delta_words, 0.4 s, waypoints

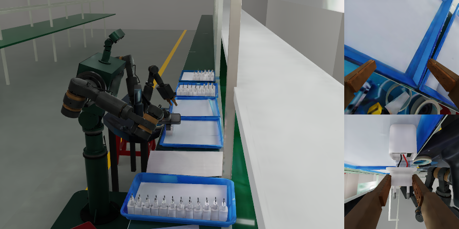R -16 748 1918, 6 51 85, -100 1 7, 27. L 8 755 2279, 50 86 -2, 42 -27 -87, 72. Camera 836, 0 34 94, 100 0 0

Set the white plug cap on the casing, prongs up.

R down 5 away 2 tipaway 0 close 10 L right 0 tipaway 0
